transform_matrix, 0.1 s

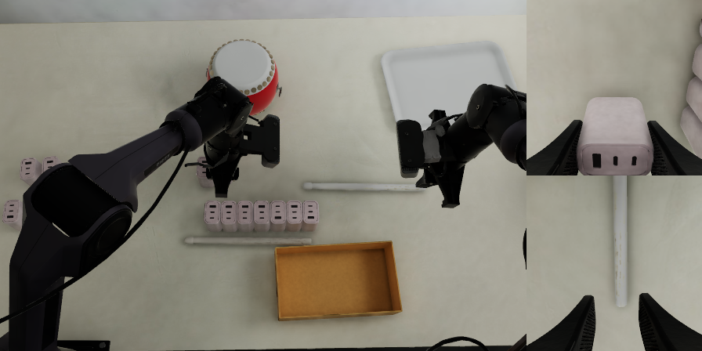R 347 -267 92, 0 17 -99, 100 4 0, 29. L 359 82 57, 0 7 -100, -100 -4 0, 43. Camera 17 -13 858, 38 3 -93, 5 -100 -1
right matrix: -0.043 0.999 -0.003 0.347 0.985 0.043 0.165 -0.267 0.165 0.004 -0.986 0.092; gripper: 0.029
left matrix: 0.038 -0.999 -0.003 0.359 -0.997 -0.038 0.071 0.082 -0.071 0.000 -0.997 0.057; gripper: 0.043

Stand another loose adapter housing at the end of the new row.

right matrix: -0.043 0.999 -0.003 0.348 0.985 0.043 0.166 -0.267 0.166 0.004 -0.986 0.092; gripper: 0.030
left matrix: 0.041 -0.999 0.001 0.362 -0.997 -0.041 0.066 0.083 -0.066 -0.004 -0.998 0.041; gripper: 0.036
